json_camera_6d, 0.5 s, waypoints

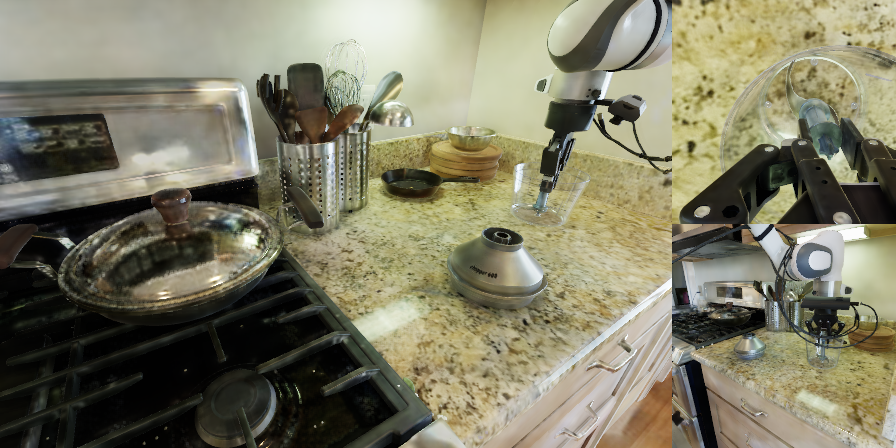R 441 -82 683, 1 89 46, -70 33 -63, 27. Camera 323, -1 -89 -46
{"arm": {"position": [0.441, -0.082, 0.683], "rotation": [0.716, 0.313, -0.624, -0.698, 0.335, -0.633], "gripper": 0.027}}

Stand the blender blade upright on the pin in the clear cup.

{"arm": {"position": [0.441, -0.081, 0.686], "rotation": [0.716, 0.313, -0.624, -0.698, 0.337, -0.632], "gripper": 0.050}}
